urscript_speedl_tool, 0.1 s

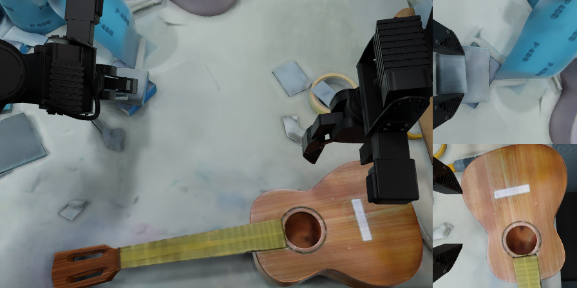R 178 630 268, -1 100 2, -100 -1 2, 71. L -189 704 442, 5 87 50, 100 0 -9, 56. Camera 781, 0 91 42, 100 0 0

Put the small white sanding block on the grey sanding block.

speedl(in_tool([0.000, 0.000, 0.000, 0.00, 0.00, 0.00]), a=5) # right
rq_move(85) # right
speedl(in_tool([0.014, 0.002, 0.016, -0.01, 0.00, 0.02]), a=5) # left
rq_move(220) # left
